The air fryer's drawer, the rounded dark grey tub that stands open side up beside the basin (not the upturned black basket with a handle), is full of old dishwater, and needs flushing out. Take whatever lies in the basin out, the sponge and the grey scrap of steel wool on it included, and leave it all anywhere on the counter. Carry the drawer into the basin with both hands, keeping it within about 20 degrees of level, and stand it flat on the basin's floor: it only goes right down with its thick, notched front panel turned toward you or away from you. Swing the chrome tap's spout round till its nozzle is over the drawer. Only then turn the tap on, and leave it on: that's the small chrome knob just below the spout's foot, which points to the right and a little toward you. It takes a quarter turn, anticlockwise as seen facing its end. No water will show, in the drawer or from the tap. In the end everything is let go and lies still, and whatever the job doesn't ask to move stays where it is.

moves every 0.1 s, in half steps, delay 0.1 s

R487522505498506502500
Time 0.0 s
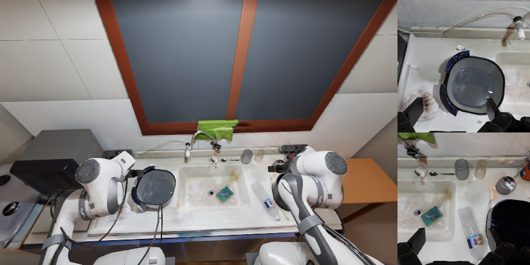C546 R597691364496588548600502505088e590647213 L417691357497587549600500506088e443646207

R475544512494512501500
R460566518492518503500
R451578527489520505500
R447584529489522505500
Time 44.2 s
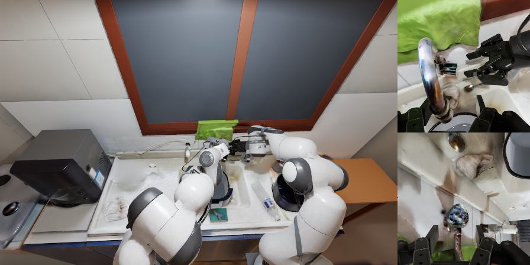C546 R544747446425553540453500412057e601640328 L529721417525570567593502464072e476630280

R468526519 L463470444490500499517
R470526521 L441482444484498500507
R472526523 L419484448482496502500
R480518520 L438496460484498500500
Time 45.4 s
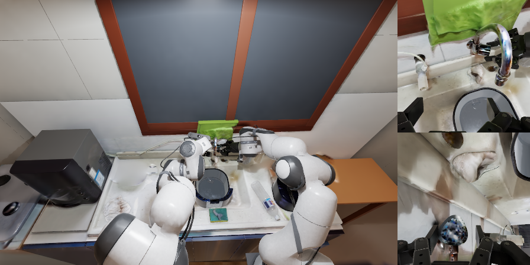C546 R535755450425554539454500411057e599647335 L498715409515582555597500474088e467625266

R489506513 L440506500485504505500
R493502509 L442508498485504505500
R497500508502502502460 L458506500488504503500
R497498508502502502460 L478502502492506503500
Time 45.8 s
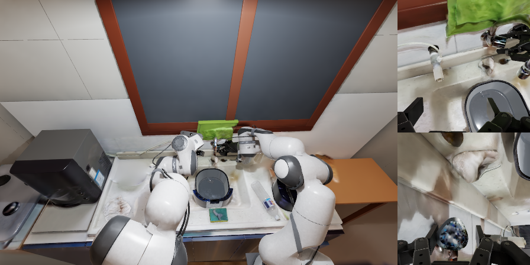C546 R534756451425554539454500411054e598648336 L488716409512586550597500477088e466624266

R497498508502502502460 L494502503496506502500
R496500504502500502460 L504500504498508502500
R492500499502500504460 L506498505498508500500
R492500499502500504460 L506500505498508500500
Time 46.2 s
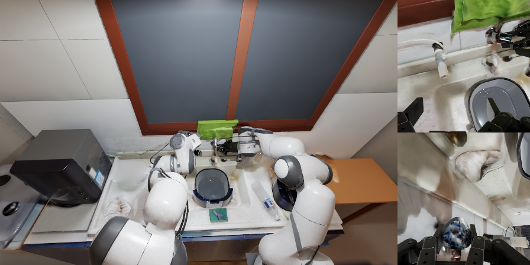C546 R534756452426554540453500412040e598648336 L487716409512586549597500477088e466624266

R492500499502500504460 L506498505498506500500
R492500499 L505498507
R492500499 L505498507
R492500499 L506500505
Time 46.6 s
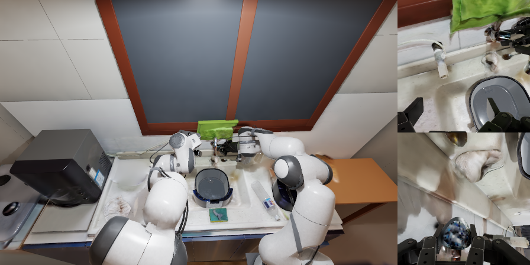C546 R534756452426554540453501412040e598648336 L486716409512587548597501474088e466624266

R492500499 L508502503
R494500499515500495490 L506504501
R494500501527500489490 L506504501
R494500501538500482490
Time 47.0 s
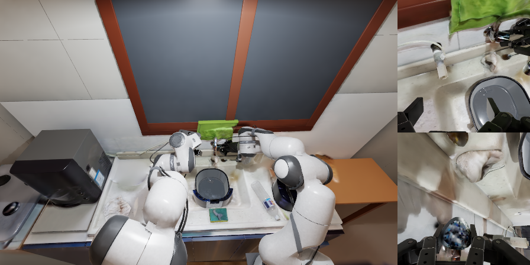C546 R534756452427553543453506412040e598648336 L487716409513587548596501474088e466624267

R494500501542500478490
R494500501544500476490
R494500501546500476490
R494500501547500474490
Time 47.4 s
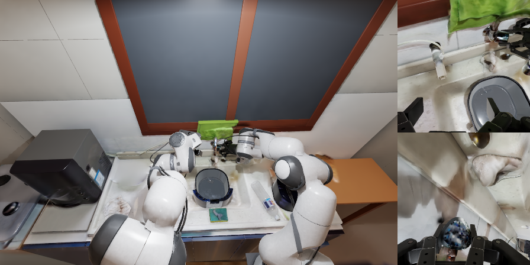C546 R534756452433550555455531416040e598647335 L487716409513587548596500474088e465624267

R494500499546500476490
R494500499544500476490
R494498499544500476490
R492498499546500476490
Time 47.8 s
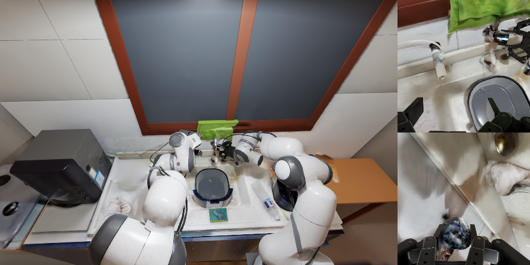C546 R535756453440544567460555427040e597646335 L487716409513587548596500474088e465624267

R492498499548498477490
R492498499548498477490
R492498499548498477490
R492498499549498475490
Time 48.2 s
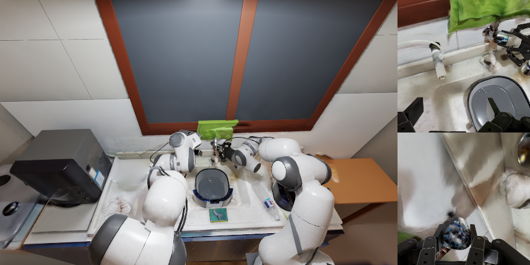C546 R535755453445535576467575442040e594645334 L487716409513587548596500474088e465624267

R492498497551498475490
R492498497551498475490
R492498497551498473490
R492498497551498473490
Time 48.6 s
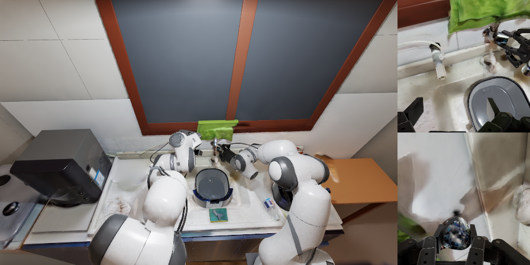C546 R535755453449522583478590462040e592646335 L487716409513587548596500474088e465624267

R492500497549500473490
R492500497549500473490
R490500497549500473490
R490500497549500475490e509536529
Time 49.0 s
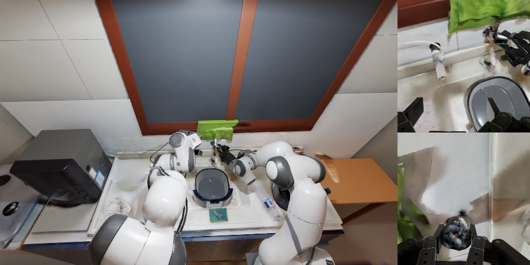C546 R535755453451508587490598485040e591649338 L487716409513587548596500474088e465624267

R490500495547500474490e513540529
R490502495532500481490
R490502495519498490490
R490502495509498495490
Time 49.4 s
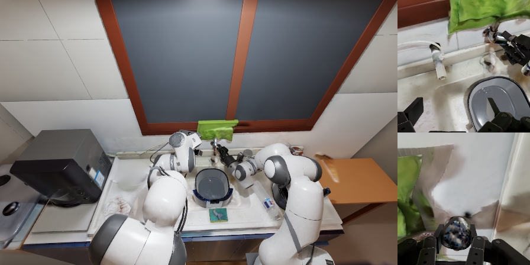C546 R535754454452497588499600503040e592652341 L487716409513587548596500474088e465624267

R490502495507498495490
R490504495507498495516
R490504495506498497516
R490502495504496496516
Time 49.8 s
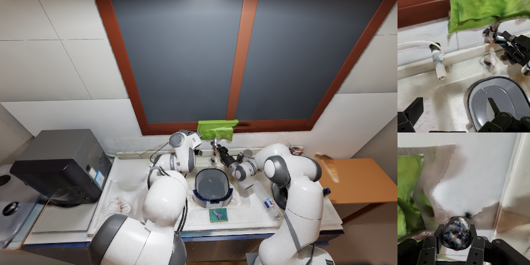C546 R535755453452497588501600504045e592653341 L487716409513587548596500474088e465624267

R494500497502496500511
R502492500
R510488503
R510490503
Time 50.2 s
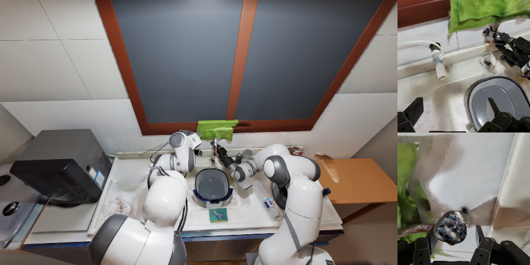C546 R533755453451496587502600506056e592654342 L487716409513587548597500474088e465624267

R504492500
R500494498
R496496496
R496496496
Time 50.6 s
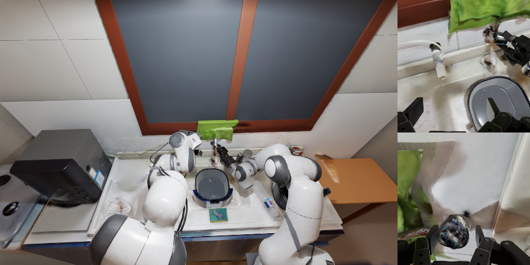C546 R534755453451496587502600506056e593654342 L487716409513587548597500474088e465624267

R498496496
R515498471
R529498445
R532498441
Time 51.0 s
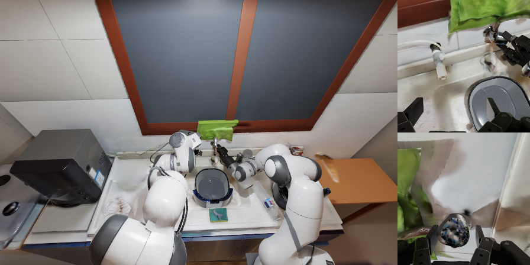C546 R534755452451496587501600505056e594653341 L487716409513587548597500474088e465624267

R541480432500502500532
R543462432500502498532e523444452
R539450433500500498530e521438446
R534446437500500498521
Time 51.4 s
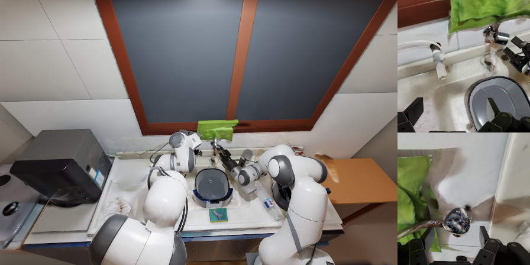C546 R539753444451495587500600505076e596649338 L487716409513587548597500474088e465624267

R527456450500500498512
R518460458
R514466463
R511468469
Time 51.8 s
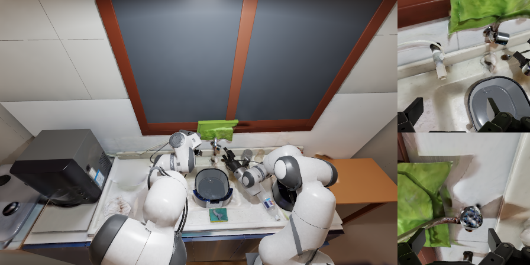C546 R542748439451496587500600505088e597644333 L487716409513587548597500474088e465624267

R511470473
R512472475e511474471
R512474477e513476471
R514478477
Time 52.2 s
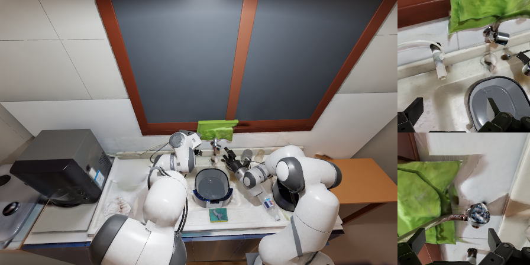C546 R543745437451495587500600505088e597641330 L487716409513587548597500474088e465624267

R514482479
R510486483
R506490484
R503492488
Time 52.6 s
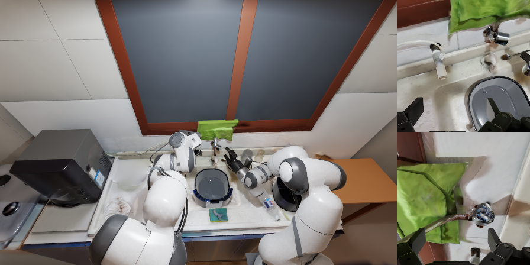C546 R544742436451495587500600506088e599639328 L487716409513587548597500474088e465624267

R505494490
R505496490
R507496493
R505498492
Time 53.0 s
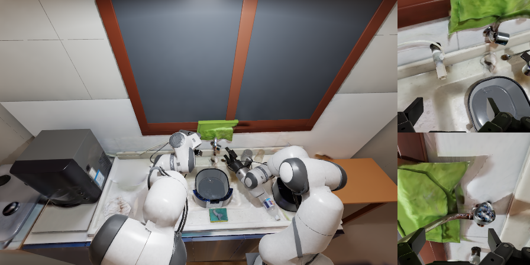C546 R544742435451495587500600506088e599639327 L487716409513587548597500474088e465624267

R505498494
hold
hold
hold
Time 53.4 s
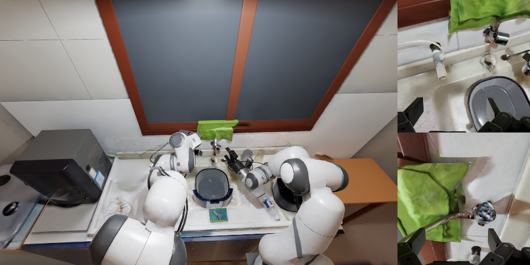C546 R544741434451495587500600506088e598638326 L487716409513587548597500474088e465624267

R500502504
R500502504
R500502504
hold
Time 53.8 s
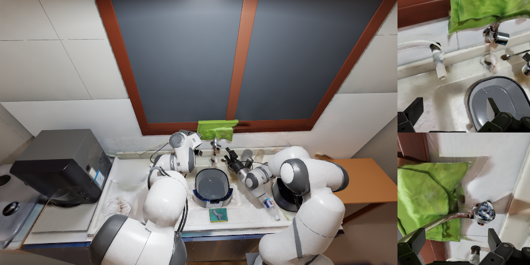C546 R544742434451496587501600505088e598638326 L487716409513587548597500474088e465624267

R500500504
R500500504
R500500504
R500500504
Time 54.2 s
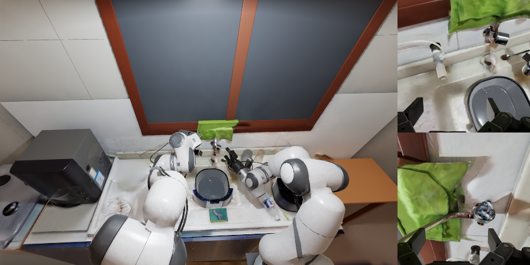C546 R544742434451496587501600505088e598638326 L487716409513587548597500474088e465624267

R500500504
R500500504
R502500504
R502500504
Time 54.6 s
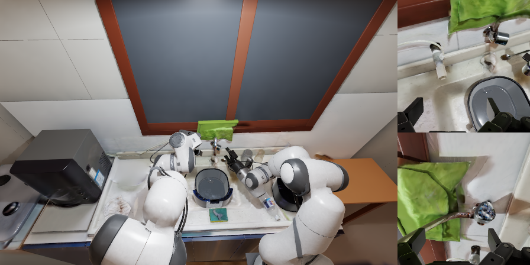C546 R544741434451496587501600505088e598638326 L487716409513587548597500474088e465624267

hold
hold
hold
hold
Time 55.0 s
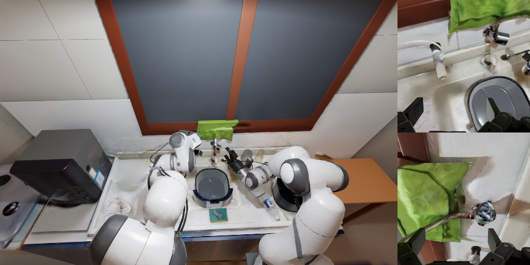C546 R544741434451496587501600505088e598638326 L487716409513587548597500474088e465624267

done
